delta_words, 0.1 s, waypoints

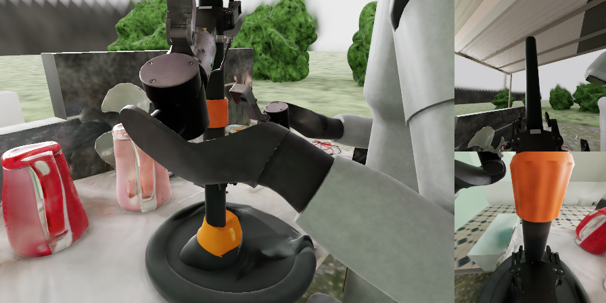R -34 256 530, -63 26 -73, -75 -1 66, 63. L -27 -60 533, 11 -47 87, 99 0 -13, 62. Camera 473, 0 35 94, 100 1 0

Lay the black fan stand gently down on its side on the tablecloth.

R left 1 near 3 tipaway 0 close 1 L right 1 up 1 away 2 cw 1 close 62
